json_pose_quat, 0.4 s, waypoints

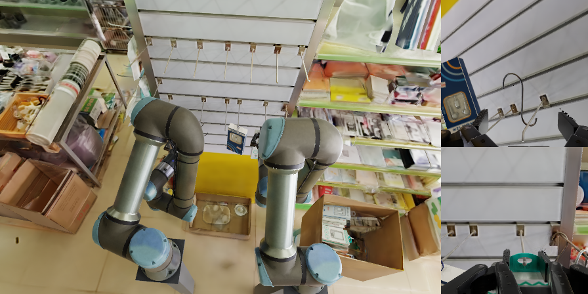R 544 -113 1311, 99 0 -13, 0 -100 0, 39. L 485 226 1260, 90 -40 -15, 43 83 36, 87. Camera -165 45 2235, 55 3 -84, 8 -100 1
{"right": {"position": [0.544, -0.113, 1.311], "rotation": [0.001, -0.753, 0.002, -0.658], "gripper": 0.039}, "left": {"position": [0.485, 0.226, 1.260], "rotation": [0.653, 0.292, 0.699, -0.014], "gripper": 0.087}}

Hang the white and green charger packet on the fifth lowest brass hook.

{"right": {"position": [0.567, -0.114, 1.308], "rotation": [0.001, -0.716, 0.002, -0.698], "gripper": 0.000}, "left": {"gripper": 0.088}}
